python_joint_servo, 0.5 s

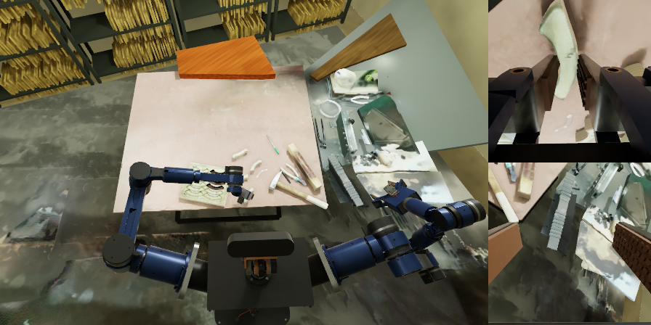R joints 89 -64 -147 89 140 -21, 244 -505 348, 59 -1 -81, 49 -80 36, 74. L joints 3 80 -84 111 -62 -66, 366 11 29, 29 -18 -94, 49 87 -1, 17. Camera -123 43 1332, 46 -1 -89, -4 -100 0
right.servo_j([1.548, -1.122, -2.568, 1.547, 2.442, -0.366])
right.gripper.move(0.074)
left.servo_j([0.047, 1.388, -1.472, 1.942, -1.084, -1.156])
left.gripper.move(0.017)

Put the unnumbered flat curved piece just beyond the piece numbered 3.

left.servo_j([0.026, 1.381, -1.484, 1.923, -1.091, -1.159])
left.gripper.move(0.000)
